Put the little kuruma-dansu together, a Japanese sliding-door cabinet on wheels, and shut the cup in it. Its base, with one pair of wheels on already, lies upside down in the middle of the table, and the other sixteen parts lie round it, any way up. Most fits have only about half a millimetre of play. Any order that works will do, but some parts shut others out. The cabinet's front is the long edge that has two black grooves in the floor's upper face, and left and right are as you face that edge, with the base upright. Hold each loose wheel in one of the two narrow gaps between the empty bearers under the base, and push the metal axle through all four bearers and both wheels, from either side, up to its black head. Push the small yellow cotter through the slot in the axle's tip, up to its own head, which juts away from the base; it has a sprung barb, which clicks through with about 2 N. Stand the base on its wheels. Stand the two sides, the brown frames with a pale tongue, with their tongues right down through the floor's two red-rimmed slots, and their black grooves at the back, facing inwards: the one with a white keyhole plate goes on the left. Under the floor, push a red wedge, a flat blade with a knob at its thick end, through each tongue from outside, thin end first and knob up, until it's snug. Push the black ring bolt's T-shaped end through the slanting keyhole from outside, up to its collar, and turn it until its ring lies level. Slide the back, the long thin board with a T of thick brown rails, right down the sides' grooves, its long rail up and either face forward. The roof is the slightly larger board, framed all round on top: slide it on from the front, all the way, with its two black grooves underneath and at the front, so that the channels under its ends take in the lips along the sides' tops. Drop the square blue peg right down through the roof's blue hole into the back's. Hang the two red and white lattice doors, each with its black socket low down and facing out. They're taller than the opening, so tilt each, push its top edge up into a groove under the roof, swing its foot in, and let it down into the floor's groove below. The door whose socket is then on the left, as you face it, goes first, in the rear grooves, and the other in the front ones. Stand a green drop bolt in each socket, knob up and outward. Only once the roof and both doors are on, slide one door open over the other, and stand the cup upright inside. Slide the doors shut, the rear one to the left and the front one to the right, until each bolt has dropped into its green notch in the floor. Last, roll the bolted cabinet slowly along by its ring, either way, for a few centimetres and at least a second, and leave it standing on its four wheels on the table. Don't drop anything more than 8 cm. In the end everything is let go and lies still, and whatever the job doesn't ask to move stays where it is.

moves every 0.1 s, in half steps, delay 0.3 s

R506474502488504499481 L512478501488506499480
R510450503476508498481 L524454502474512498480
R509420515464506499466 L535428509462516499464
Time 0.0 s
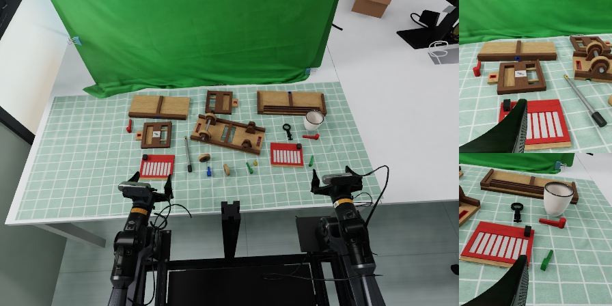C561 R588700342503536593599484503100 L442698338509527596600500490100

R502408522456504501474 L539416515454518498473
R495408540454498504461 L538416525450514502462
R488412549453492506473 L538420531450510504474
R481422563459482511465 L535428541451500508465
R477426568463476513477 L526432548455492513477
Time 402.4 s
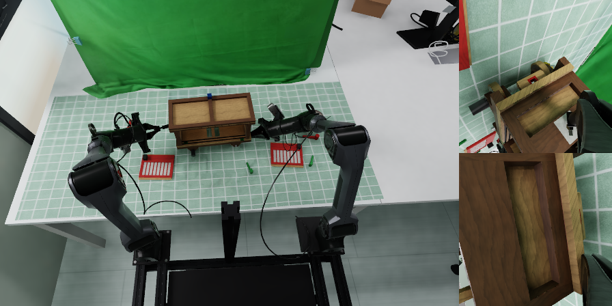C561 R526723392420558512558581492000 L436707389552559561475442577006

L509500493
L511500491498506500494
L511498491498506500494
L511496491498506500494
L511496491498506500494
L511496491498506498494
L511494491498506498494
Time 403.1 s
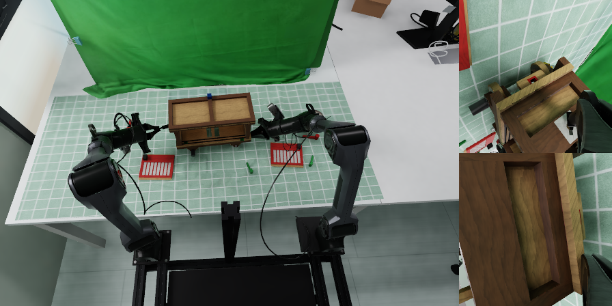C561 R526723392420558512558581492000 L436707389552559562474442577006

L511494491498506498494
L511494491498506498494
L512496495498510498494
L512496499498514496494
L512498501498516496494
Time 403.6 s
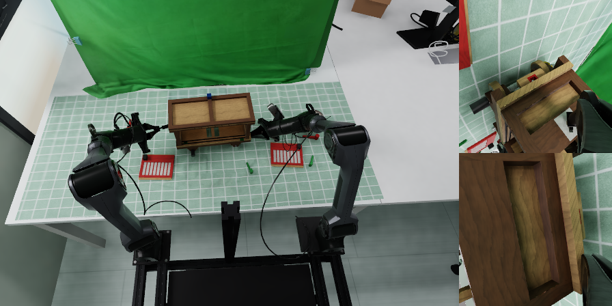C561 R526723392420558512558581492000 L436706389551559562475441577006

L510500503498516496494
L510500503498516496494
L510500505498518496494
L508500505498518496494
L508500505498518496494
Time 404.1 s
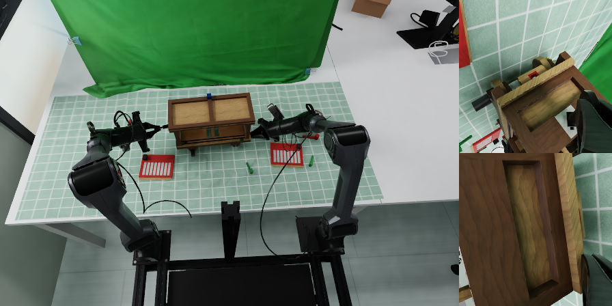C561 R526723392420558512558581492000 L437705390555559558480442579006

L508500505498518496494
L508500505498516496494
L508500505498516496494
L506500504496516496494
L508500503498512496494
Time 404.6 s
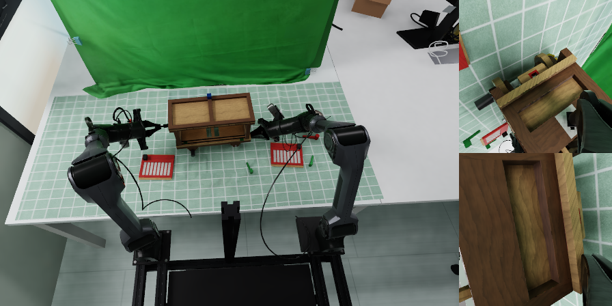C561 R526723392420558512558581492000 L438706391561559553486442580006

L510502501498508498494
L514502501498506498494
L516502501
L516502503
L516502503
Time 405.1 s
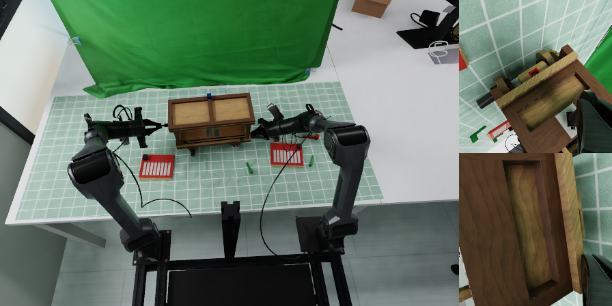C561 R526723392420558512558581492000 L438706392564559550490442581006

L512502503
L508502501
L506502500
L506502500
L506502500
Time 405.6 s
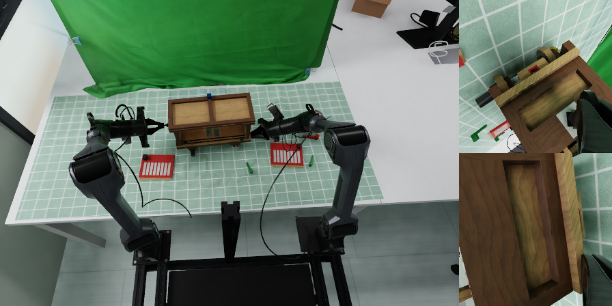C561 R526723392420558512558581492000 L440706392565559549491442581006

L506502500
L506502500
L506502500
L506502498
L504502498
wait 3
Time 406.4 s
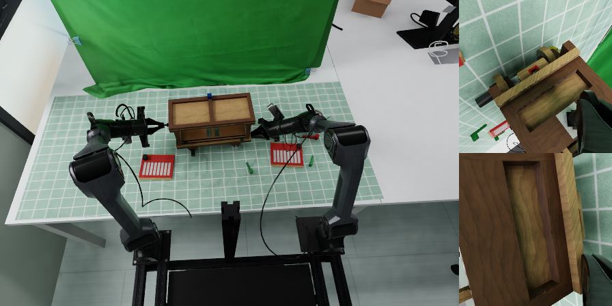C561 R526723392420558512558581491000 L440706393565559548491443581006

hold
L506500500504500498494
L508500501510500499494
L510500501516502499494
L510500501518502501494
R496500500 L508498501524500502494
R496498500 L508498499528500502494
R494498500 L506498496532502504494
R494498500 L506498496534502507494
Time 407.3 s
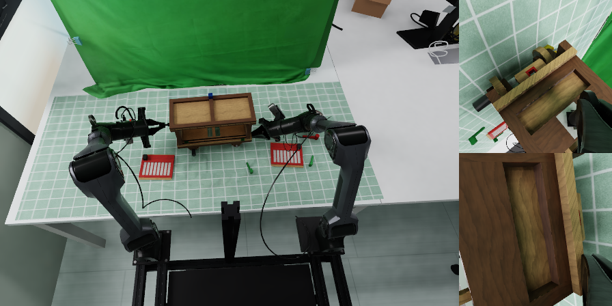C561 R527723392420559512558581491000 L441706393566553553491436576006

R494498500 L506498496536502507494
R494498500 L506498496536502507494
R494498500 L506498494536502507494
R494498500 L506498494536504505494
R494498500 L506498494524504502494
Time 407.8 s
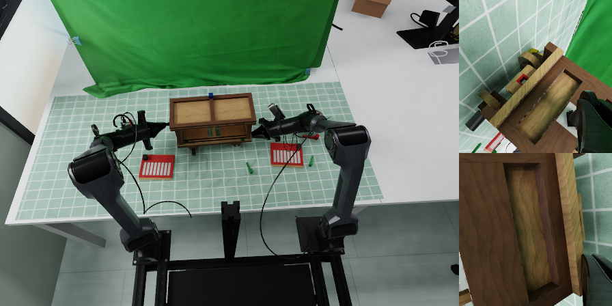C561 R527723392420559512558581491000 L441706394564543564492421561006

R496498500 L506498494512504501494
R496498500 L509500493
L509500491
L509500491
L509500491
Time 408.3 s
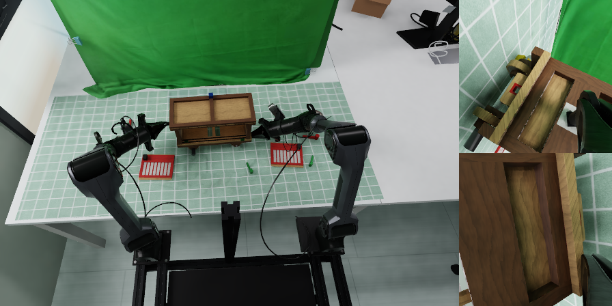C561 R527723392420559512558581491000 L441706394563534570494412547006

L509500491
L509500491
R506500500 L504500496
R516500501 L500500500500500500494
R514500501
R520498502
R526500504
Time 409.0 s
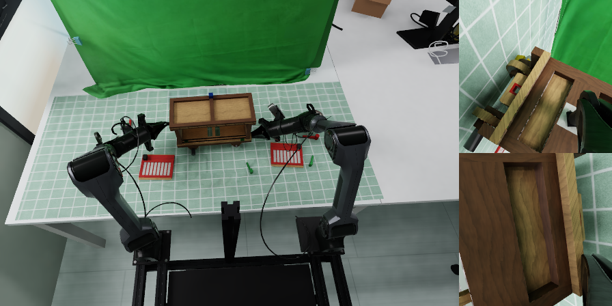C561 R527723392420559512558581491000 L441706394563534570494412547006

R530500504
R534502505
R536504505
R538504507 L496500500
R535506509 L494500502
R533508511502504496500 L496500502
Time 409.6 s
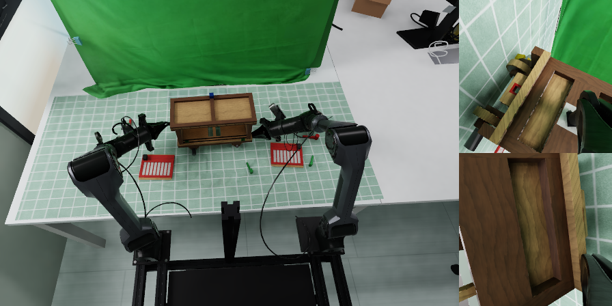C561 R527722391419557510557582492000 L442706394563533570494412547006

R529508510502504496500 L496500502
R529508510502504496500 L496500502
R529508510500504496500 L496500502
R527508510500504496500 L496500502
R523506508
R514506505
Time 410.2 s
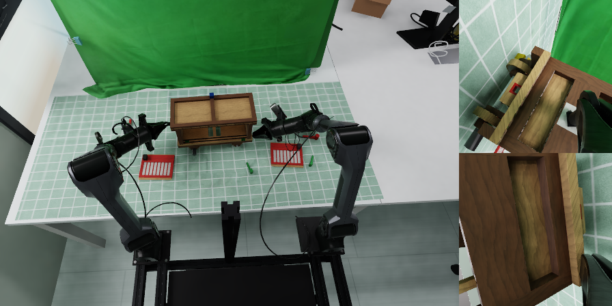C561 R529722391419557510557582492000 L442706394563533570494412547006

R506504502
hold
hold
hold
L498500500500500500514
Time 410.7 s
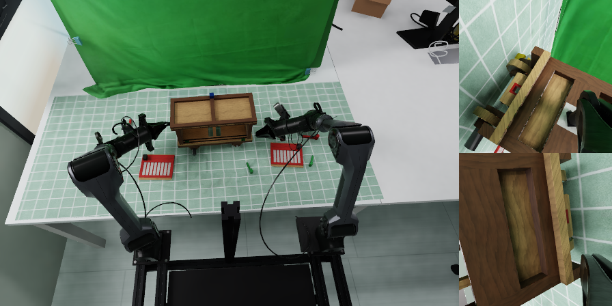C561 R532722392419558511557581491000 L442706394563533570494412547006

L498500500500500500512
L500500500500500502508
hold
hold
L496500502
L496500502
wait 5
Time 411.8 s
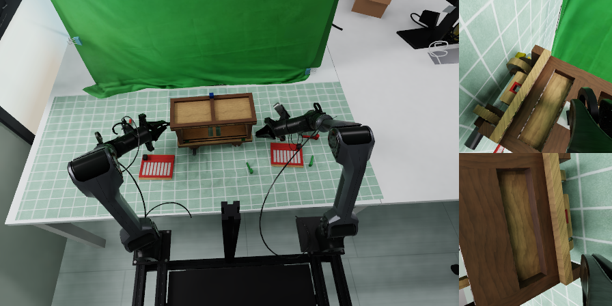C561 R532723392419558511557581491000 L442706394563534570494412548017

L491492489
L484490479
L478488474
L488492477
L494494479
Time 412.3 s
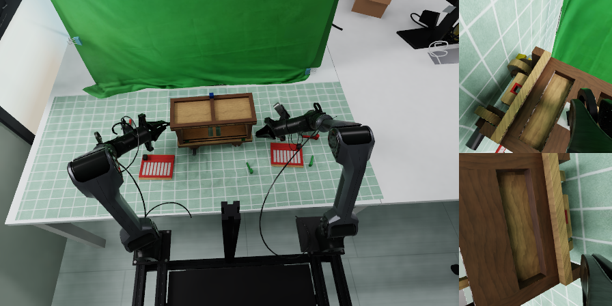C561 R532723392419558511558581491000 L441705394563534570495412547017

L498494480
L496492480
L496492478
L496492480
L496492480
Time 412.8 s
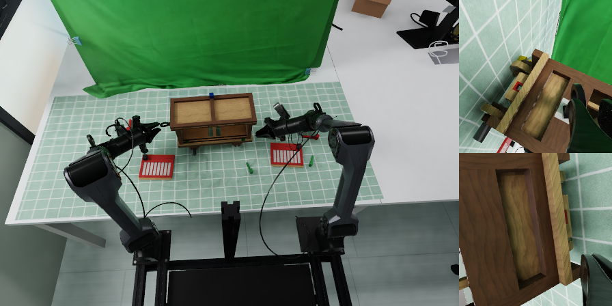C561 R532723392419558511558581491000 L437704391562535570496412547017

L499494482
L503496486
L505498490
L507498492
L507498492
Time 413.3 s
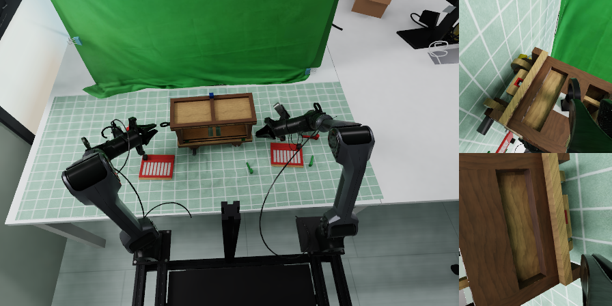C561 R532723392419558511558581491000 L435703388562535570496412547017

L504500494
L502498496
hold
hold
hold
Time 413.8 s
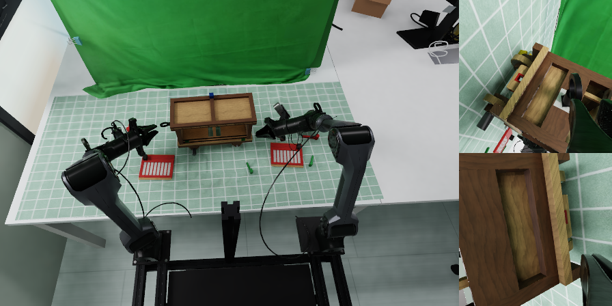C561 R532723392419558511558581491000 L436703387563534570495412547017

hold
R524482500506500496500 L506478498492508501500
R546464500512500495500 L510454495484514501500
R575436496525502490500 L524444500472516502505
R591418489533500485500 L534448503462514503505
R598412477540500479500 L538468503452508504505
R599412470540500475500 L534484503447502506500
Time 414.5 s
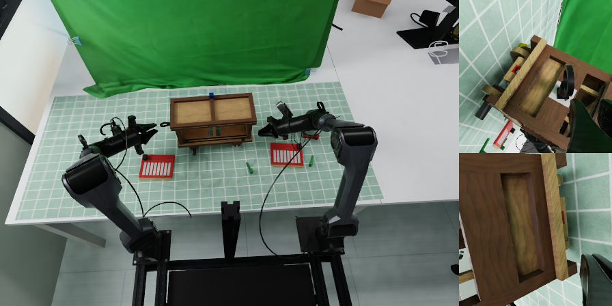C561 R536720393421560514559580494000 L436698386566538565497415552018

R597418459542500471500 L524496502445492508500
R600422456543500467500 L516502503445486512500
R598426447543502461500 L509504509449476514505
R599430441543504457500 L503504516450470518505
R596436431544506453500 L504514526460468519500
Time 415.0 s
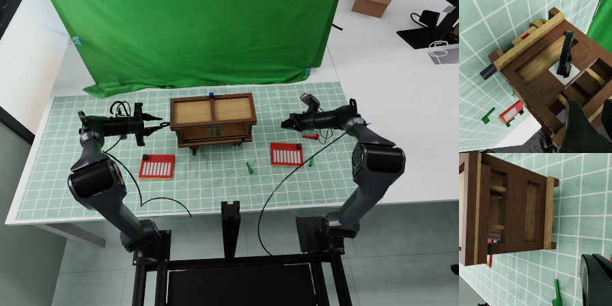C561 R558700388432565535573567516000 L443693386566561544502441581023

R594442425544508449500 L505522537471466518500
R589450419540508445500 L504522532483476513500
R585456416539510441500 L498514526493486508500
R570468425532510446500 L496506520502494504500
R559476434526510452500 L494504520504496502500
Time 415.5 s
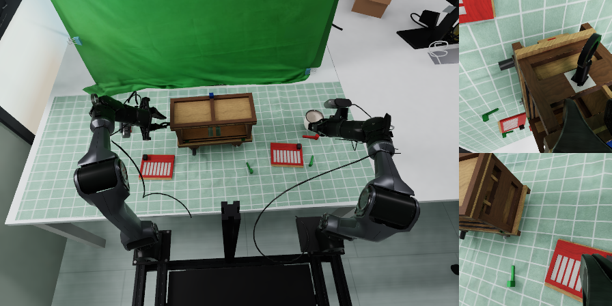C561 R575686376453569555588537529000 L446695388553578533493465593027

R537490459516506469500 L494502520506496502500
R520498479507504483500 L497502518506496502500
R509502493502502494500 L497502514
R506502496 L499500510
R504502498 L502500504
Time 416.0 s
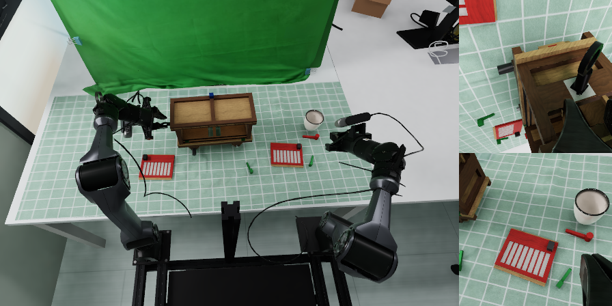C561 R587679363478567571596502528000 L445696389550580533490467594027

hold
hold
hold
hold
hold
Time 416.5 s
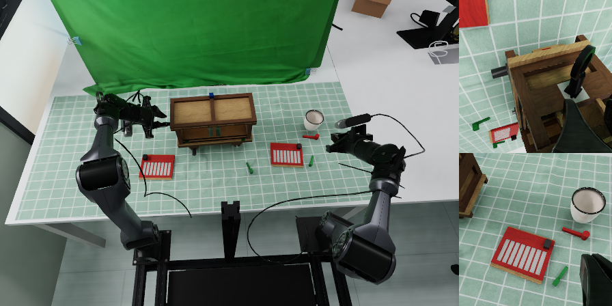C561 R588680362479567571596500528000 L445696390549580535490466593027

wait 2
L510514507
L517526513
L515526511
L515528511
L515526509
L515528509
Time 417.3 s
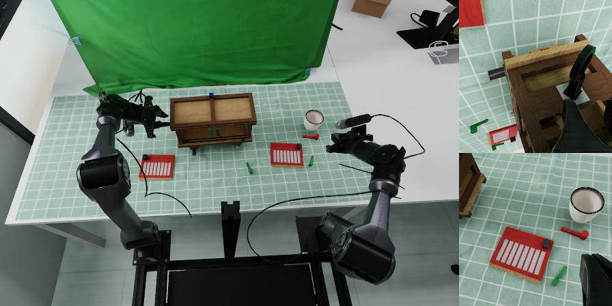C561 R588680362480567571596500528000 L447698392549580535490465593027

L512522507
L510518507
L510516507
L510518505500502498500
L508516503
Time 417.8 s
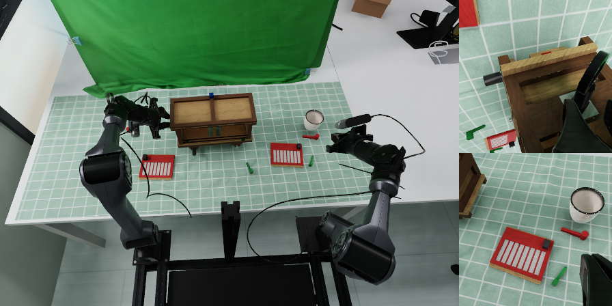C561 R588680362479567571596500528000 L449703394549580535489465593027

L508514503
L508514503
L506512502
L506512500
L504508500
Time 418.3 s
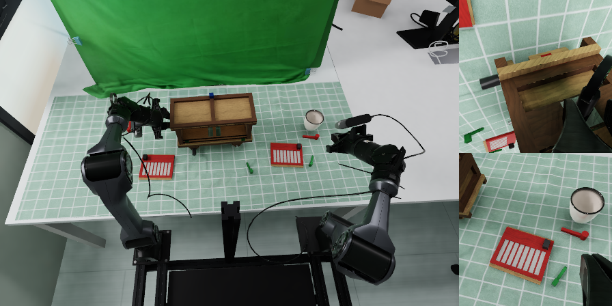C561 R588680362479567571596500528000 L451705395549579536490465593027

L502506498
L502506498
L500504498
L500504498
L500504498
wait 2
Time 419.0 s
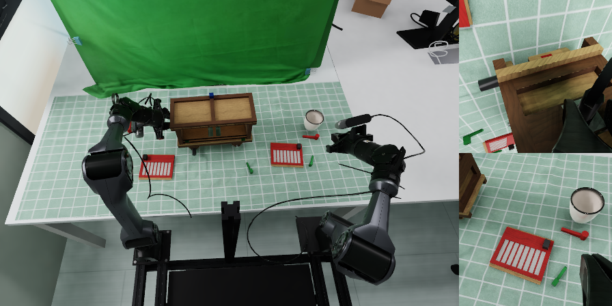C561 R588680362479567571596500528000 L451706395549579535490465593027

hold
hold
L500500500500500500472
L500500500500500500472
L500500500500500500486
L500500500500500500487
